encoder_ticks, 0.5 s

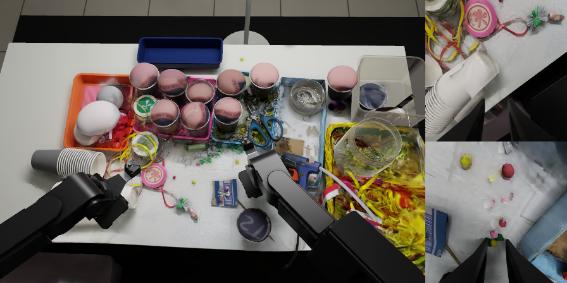R joints -55 14 75 -55 -63 -15 75, 533 -103 17, 0 -1 -100, 42 -91 1, 22. L joints 64 -47 -83 93 72 3 -73, 452 230 128, 7 -7 -100, -68 -73 0, 28. Camera 308 -28 932, 35 5 -93, 4 -100 -4
1417,2206,2904,1428,1330,1878,2900,22,2777,1514,1100,3101,2873,2084,1219,28

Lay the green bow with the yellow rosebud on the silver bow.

1418,2203,2905,1428,1330,1878,2899,1,2777,1514,1100,3101,2873,2084,1219,28
